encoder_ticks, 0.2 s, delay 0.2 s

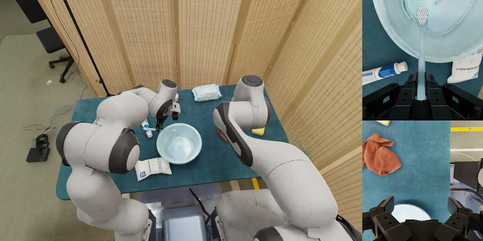R joints 0 -41 0 -152 0 113 46, 338 -246 321, 3 -1 -100, -100 0 -3, 85. L joints -13 6 -8 -130 15 124 11, 458 122 166, -11 26 -96, -99 -7 9, 11. Camera -134 0 1126, 55 -1 -83, -4 -100 -1
2053,1585,2053,314,2047,3334,2568,85,1899,2118,1962,564,2223,3459,2171,11

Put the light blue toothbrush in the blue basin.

2053,1585,2053,314,2047,3334,2568,85,1840,2143,1928,606,2250,3381,1957,0
